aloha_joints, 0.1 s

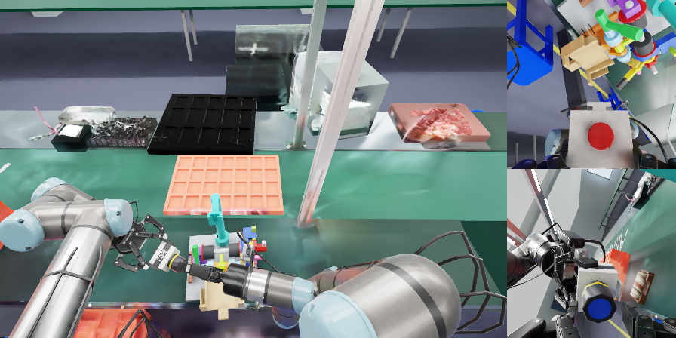R joints 119 -74 143 -245 -40 248, 219 202 289, 19 98 -5, 30 -11 -95, 52. L joints 97 -112 120 -68 -141 -218, 239 258 307, -21 -81 -54, 89 -38 23, 61. Camera -59 10 974, 68 4 -73, 5 -100 0
[1.692, -1.956, 2.091, -1.189, -2.467, -3.811, 0.70, 2.080, -1.288, 2.495, -4.272, -0.700, 4.332, 0.59]

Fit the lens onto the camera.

[1.647, -2.003, 2.107, -1.287, -2.441, -3.879, 0.24, 2.015, -1.335, 2.544, -4.242, -0.634, 4.333, 0.58]
